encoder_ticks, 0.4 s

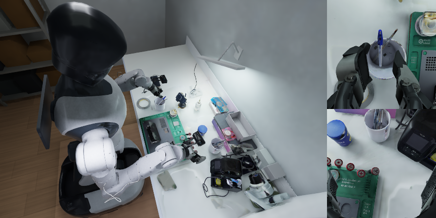R joints -88 -80 92 -127 -78 -2 64, 461 -239 214, 82 12 -56, 14 -99 -1, 121. L joints 94 -77 -90 -127 74 12 -79, 382 259 145, 56 -5 -83, 4 -100 8, 29. Camera 173 -505 1085, 17 55 -82, 96 -28 1
1046,1135,3098,602,1165,2020,2777,121,3115,1172,1029,600,2891,2184,1154,29

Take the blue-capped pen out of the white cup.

1046,1135,3098,602,1165,2020,2777,121,3073,1184,1054,696,2882,2179,1207,23
